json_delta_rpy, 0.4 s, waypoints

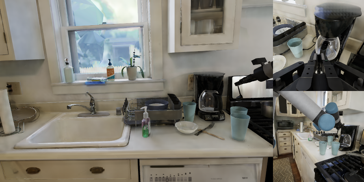R 592 -314 278, 87 0 -49, 0 -100 1, 8. Camera 50 672 464, 85 -48 -21, -50 -87 -4

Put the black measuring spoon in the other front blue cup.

{"arm": {"position": {"x": -1.1, "y": 3.7, "z": -143.1}, "rotation": {"roll": 0.4, "pitch": 0.6, "yaw": -0.4}, "grip": 0.01}}
